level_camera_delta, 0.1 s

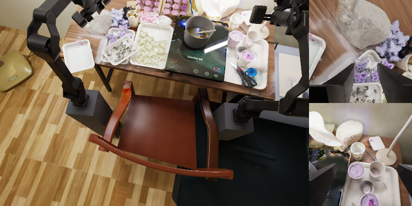R 477 547 588, 9 62 78, 99 -2 -10, 86. L -275 667 696, -5 92 39, 72 -24 65, 31. Camera 851, 2 94 34, 100 -2 0

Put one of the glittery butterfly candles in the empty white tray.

L517533504489465495501
